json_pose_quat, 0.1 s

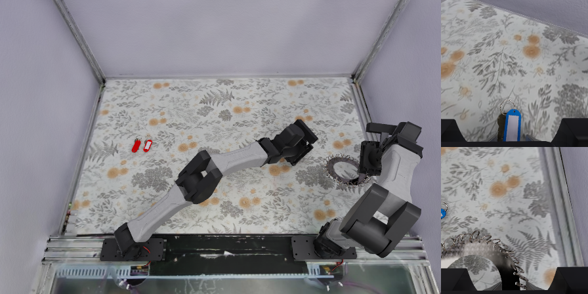R 218 -454 118, 41 -6 -91, -17 -99 -1, 29. L 343 -272 19, 40 -69 -60, -87 -50 0, 38. Camera -171 6 974, 50 1 -87, -1 -100 -2
{"right": {"position": [0.218, -0.454, 0.118], "rotation": [0.014, 0.974, -0.082, 0.209], "gripper": 0.029}, "left": {"position": [0.343, -0.272, 0.019], "rotation": [0.225, 0.775, -0.446, 0.386], "gripper": 0.038}}

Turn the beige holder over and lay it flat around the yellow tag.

{"right": {"gripper": 0.000}, "left": {"position": [0.333, -0.253, 0.066], "rotation": [0.226, 0.774, -0.446, 0.389]}}
